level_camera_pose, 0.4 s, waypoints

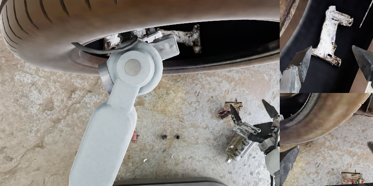R 413 635 5, -12 58 80, 99 2 14, 101. L 78 672 177, 7 91 40, 41 34 -85, 64. Camera 849, 16 99 4, 99 -16 0
R603659251488558580599502514101 L520668294507591540541534415064

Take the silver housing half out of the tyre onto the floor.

L519696306497596527525527407063
